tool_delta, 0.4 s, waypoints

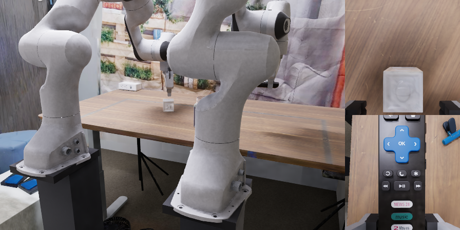R 366 212 1097, 0 100 1, 37 -1 93, 41. L -18 323 1460, 0 100 -1, -5 1 100, 69. Camera 417, 0 29 96, 100 0 0

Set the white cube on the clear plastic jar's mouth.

R500500500500500500459 L499500555500500501509
